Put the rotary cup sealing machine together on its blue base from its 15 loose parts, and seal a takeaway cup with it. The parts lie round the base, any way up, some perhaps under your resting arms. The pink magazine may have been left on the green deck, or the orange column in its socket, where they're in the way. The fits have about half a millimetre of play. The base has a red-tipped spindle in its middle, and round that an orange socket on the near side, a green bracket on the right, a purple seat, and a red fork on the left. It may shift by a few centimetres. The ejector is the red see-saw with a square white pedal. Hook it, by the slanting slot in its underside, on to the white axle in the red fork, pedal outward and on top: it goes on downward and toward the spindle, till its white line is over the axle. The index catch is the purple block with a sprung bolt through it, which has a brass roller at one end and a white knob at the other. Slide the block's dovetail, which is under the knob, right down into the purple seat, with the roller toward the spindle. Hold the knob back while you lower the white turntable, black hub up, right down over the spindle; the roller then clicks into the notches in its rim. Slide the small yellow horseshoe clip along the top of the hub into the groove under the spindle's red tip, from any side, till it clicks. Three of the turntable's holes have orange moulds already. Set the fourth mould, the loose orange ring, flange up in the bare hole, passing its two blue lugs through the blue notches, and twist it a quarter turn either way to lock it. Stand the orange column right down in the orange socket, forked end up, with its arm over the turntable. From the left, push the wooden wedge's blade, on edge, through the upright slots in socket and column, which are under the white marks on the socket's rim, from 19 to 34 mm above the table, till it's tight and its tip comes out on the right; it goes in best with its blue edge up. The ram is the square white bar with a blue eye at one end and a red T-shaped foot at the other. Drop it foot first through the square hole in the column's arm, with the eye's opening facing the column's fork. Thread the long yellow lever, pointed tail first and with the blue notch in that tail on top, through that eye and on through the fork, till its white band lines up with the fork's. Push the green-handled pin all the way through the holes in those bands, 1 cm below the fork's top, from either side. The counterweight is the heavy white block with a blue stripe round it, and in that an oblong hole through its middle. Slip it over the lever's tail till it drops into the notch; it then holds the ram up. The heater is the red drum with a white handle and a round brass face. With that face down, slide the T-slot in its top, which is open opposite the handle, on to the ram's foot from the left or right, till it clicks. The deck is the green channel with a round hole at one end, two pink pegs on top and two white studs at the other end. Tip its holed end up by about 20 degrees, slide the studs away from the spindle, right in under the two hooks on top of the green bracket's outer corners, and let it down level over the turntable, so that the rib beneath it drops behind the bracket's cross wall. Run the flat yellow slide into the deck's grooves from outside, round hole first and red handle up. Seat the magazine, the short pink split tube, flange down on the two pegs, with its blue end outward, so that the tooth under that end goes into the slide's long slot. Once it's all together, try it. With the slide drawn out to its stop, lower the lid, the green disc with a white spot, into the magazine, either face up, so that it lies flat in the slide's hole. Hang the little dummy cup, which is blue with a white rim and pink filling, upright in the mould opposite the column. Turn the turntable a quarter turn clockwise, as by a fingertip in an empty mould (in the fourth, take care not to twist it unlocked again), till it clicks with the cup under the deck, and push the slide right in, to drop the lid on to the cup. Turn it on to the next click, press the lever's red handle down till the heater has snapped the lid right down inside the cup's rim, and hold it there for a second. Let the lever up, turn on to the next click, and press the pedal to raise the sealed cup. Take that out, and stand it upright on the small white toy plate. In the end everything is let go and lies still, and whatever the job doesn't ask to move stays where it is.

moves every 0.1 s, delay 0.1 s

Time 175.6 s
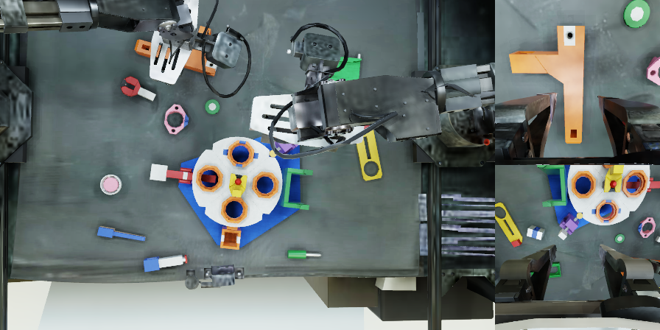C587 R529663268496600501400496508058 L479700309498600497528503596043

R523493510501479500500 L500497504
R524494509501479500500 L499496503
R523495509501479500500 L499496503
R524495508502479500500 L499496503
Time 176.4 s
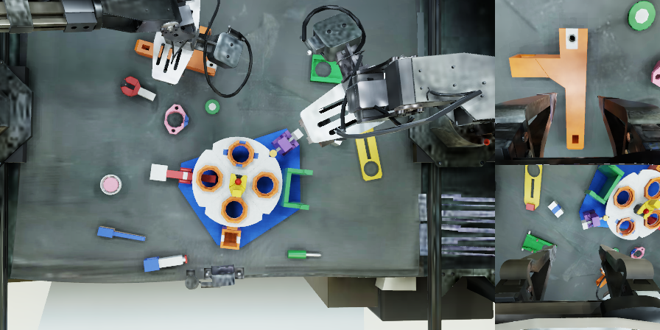C587 R542657272494600501410495457058 L479700309498600498528503596043

R523500508502479499500 L499496503
R523500507502480499500 L499496503
R522501507502479500500 L499496502
R523501507502479499500 L499496502
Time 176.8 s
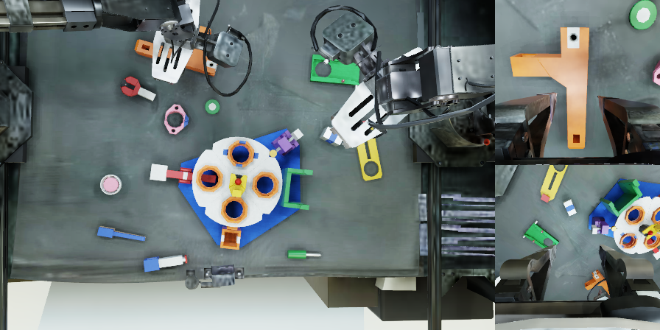C587 R550655274492600501425495434058 L479700310498600497528503596043

R522502508502479499500 L500496501
R522503507502479499500 L500497500
R522504507502479499500 L500497499
R522504507502479499500 L500497499
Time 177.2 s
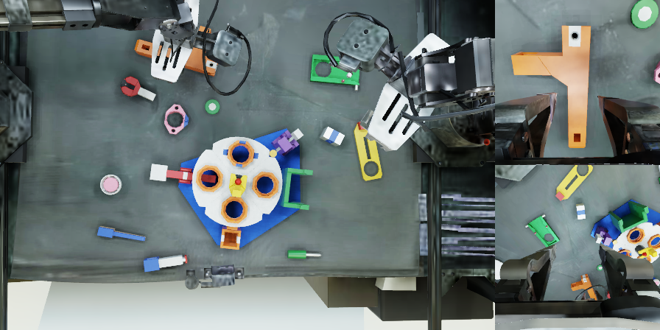C587 R557653276490600501446496416058 L478700310498600497527503596043

R521505506502479499500 L501497500
R521506506502480498500 L500498500
R513506504501487498500 L500498500
R512507504501489498500 L500498500
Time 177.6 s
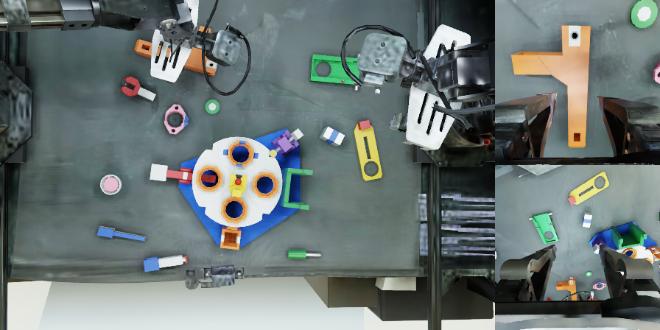C587 R564652278489599501469498405058 L478700310499600498527503596043

R512507503501488498500 L501497500
R512507503501487498500 L500498500
R508507502501492498500 L500498500
R507507502501493498500 L501497500
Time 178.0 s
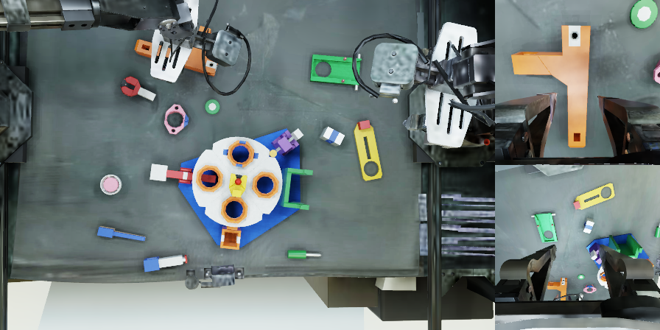C587 R568653278488599501483499402058 L478700310499600498527503596043

R507507502501492498500 L501497500
R508507502501491497500 L501498500
R508507502501491497500 L500498500
R507507502500492497500 L500498500
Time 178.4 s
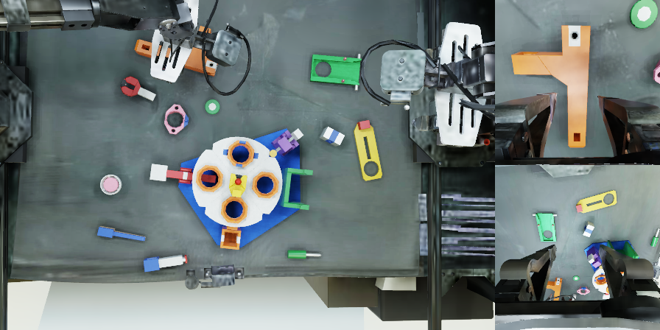C587 R570653279488599501493501400058 L478700310499600498527503596043

R504507502500495498500 L501497500
R502507501500498498500 L501497500
R500507500 L501497500
R500507500 L501497500
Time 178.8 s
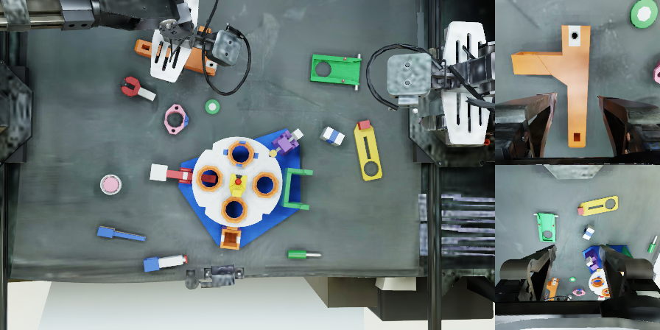C587 R572653279487599502498501400058 L478700310499600498527503596043

R499506500 L500498500
R499506500 L500498500
R499506500 L501498500
R499506500
R499506500
R499506500
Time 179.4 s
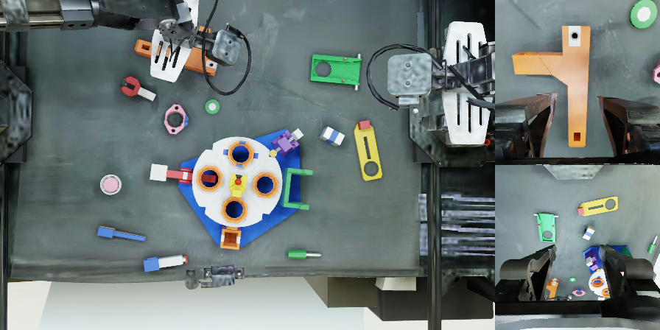C587 R572653279487599502498501400058 L478700310499600498527503596043

R499505500
R499505500
R499505500
R499505500
R499505500
R499505500 L500507500
R499505500 L500515500
R499503500 L499522499
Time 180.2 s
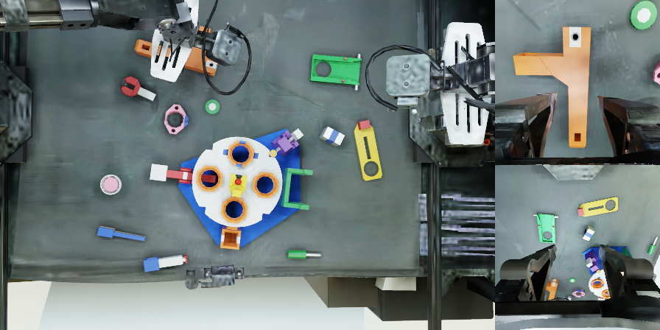C587 R572654279488599502498501400058 L479700310500600498527502596043

R499502500 L498525499
L498521499
L498518499
L497518499
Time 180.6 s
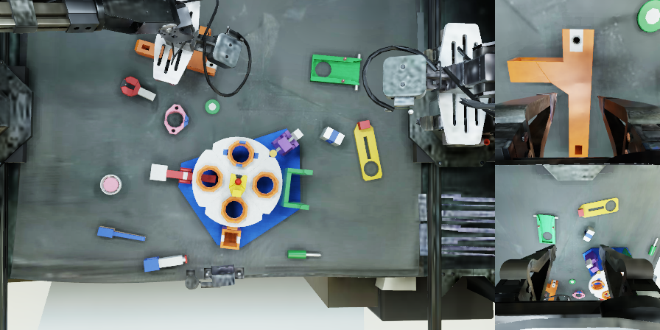C587 R572654279489599502498501400058 L479705310501600498527502596043

L496518499
L497516499
L497515499
L497516499
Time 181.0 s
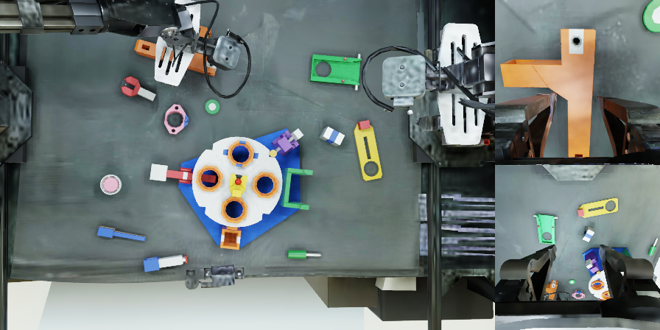C587 R572654279489599501498501400058 L479708310501600498527502596043

L497516499
L496513499
L496510498
L496508499
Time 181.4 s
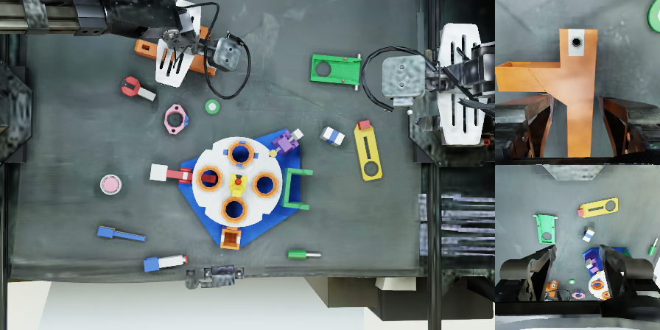C587 R572654279489599501498501400058 L479710310501600498527502596043

L497508499
L497508499
L497508499
L497508499
L497507499
L497506499
L498504499
